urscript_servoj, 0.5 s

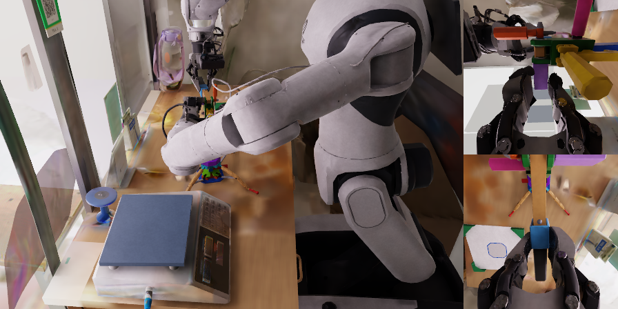R joints 60 -97 -85 -96 -10 -42 -25, 414 -111 271, -5 31 -95, 96 28 4, 24. L joints 2 -53 29 -81 95 39 40, 425 -3 279, 3 -100 -1, 2 1 -100, 19. Camera 245 1013 825, 6 -81 -58, -100 -7 0
servoj([1.0497, -1.6975, -1.4865, -1.6796, -0.1702, -0.7320, -0.4309]) # right
rq_move(204) # right
servoj([0.0342, -0.9233, 0.5080, -1.4136, 1.6523, 0.6796, 0.6967]) # left
rq_move(214) # left

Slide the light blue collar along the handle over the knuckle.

servoj([1.0510, -1.7152, -1.4689, -1.6790, -0.1379, -0.7426, -0.4218]) # right
rq_move(239) # right
rq_move(247) # left
